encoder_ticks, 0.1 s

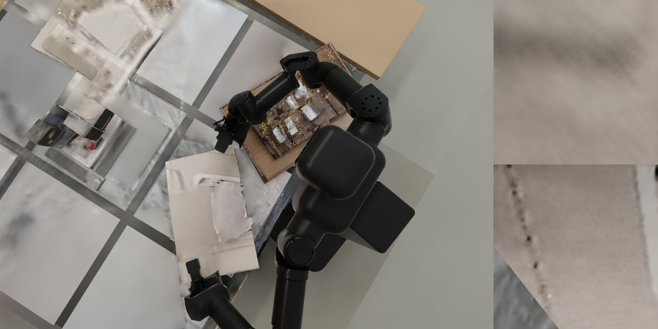R joints -54 -26 87 -94 -18 39 35, 416 45 74, 6 48 -87, 97 16 16, 0. L joints 89 65 50 -112 20 43 -41, 134 586 72, -1 0 -100, -61 -79 0, 0. Camera 203 180 1386, 5 -9 -99, -84 -54 1
1433,1757,3043,983,1840,2494,2443,0,3061,2784,2619,776,2280,2538,1585,0

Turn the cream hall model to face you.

1438,1758,3047,954,1835,2515,2441,0,3056,2799,2620,805,2279,2517,1574,0
